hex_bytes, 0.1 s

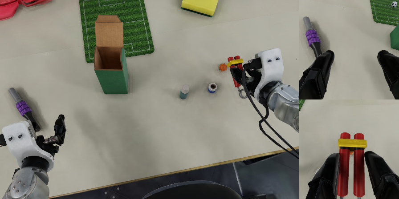R 225 603 305, -34 54 77, 94 13 32, 33. L -231 581 161, -10 47 88, 96 -17 20, 54. Camera 672, 0 94 35, 100 0 0

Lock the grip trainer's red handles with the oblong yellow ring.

8048A584172C7E184C9DA7F07B882F8E28007BE558
